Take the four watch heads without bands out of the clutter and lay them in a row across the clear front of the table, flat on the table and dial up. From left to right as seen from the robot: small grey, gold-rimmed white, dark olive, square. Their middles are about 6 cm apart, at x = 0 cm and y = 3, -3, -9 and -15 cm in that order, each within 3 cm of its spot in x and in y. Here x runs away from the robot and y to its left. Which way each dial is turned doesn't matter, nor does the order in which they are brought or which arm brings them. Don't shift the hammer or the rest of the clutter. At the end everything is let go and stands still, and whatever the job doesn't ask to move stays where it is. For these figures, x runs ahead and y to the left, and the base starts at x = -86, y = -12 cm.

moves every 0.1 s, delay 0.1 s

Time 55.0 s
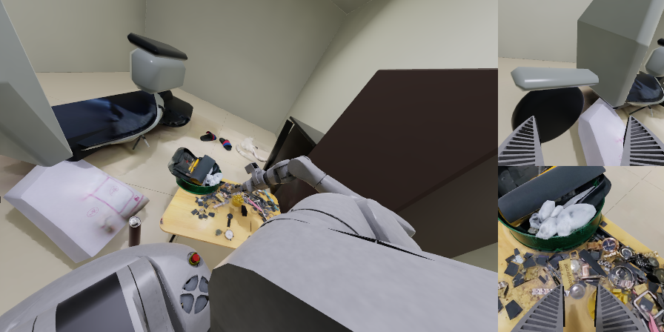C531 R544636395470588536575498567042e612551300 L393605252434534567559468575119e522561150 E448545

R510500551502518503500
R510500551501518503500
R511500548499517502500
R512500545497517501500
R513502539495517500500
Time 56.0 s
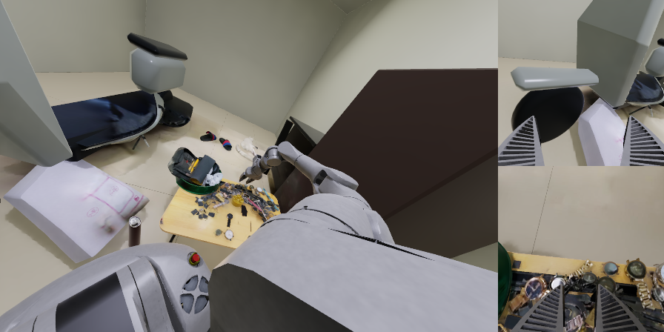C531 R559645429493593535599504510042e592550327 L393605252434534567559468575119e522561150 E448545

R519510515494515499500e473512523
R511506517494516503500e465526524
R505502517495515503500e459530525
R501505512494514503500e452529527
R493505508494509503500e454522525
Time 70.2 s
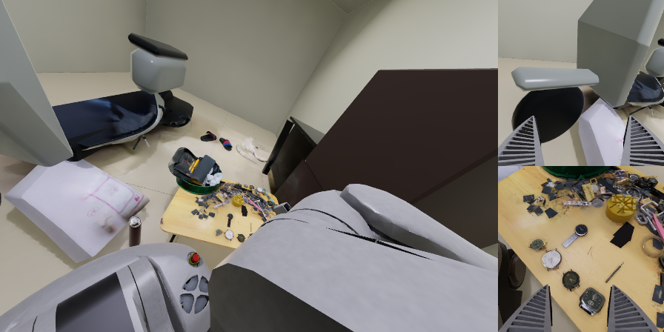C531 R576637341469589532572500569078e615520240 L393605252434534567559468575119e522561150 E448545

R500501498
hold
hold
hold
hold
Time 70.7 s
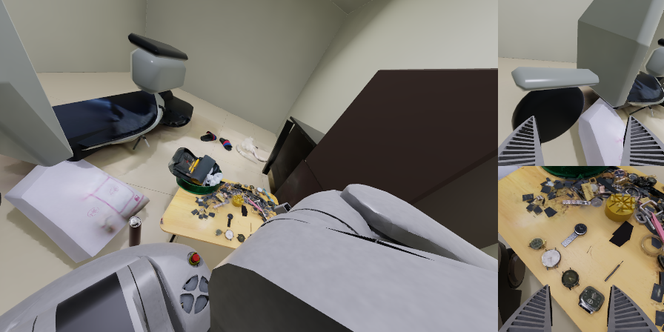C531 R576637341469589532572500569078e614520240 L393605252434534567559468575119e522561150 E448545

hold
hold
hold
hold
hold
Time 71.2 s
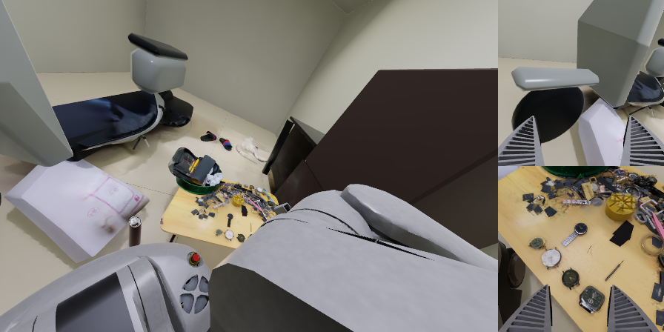C531 R576637340469589532572500569078e614520239 L393605252434534567559468575119e522561150 E448545

hold
hold
hold
hold
hold
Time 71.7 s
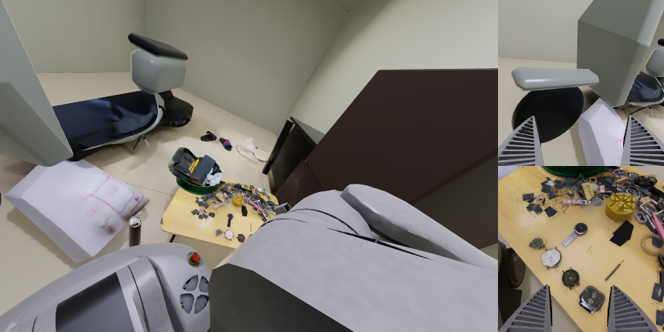C531 R576637340469589532572500569078e614520239 L393605252434534567559468575119e522561150 E448545

done
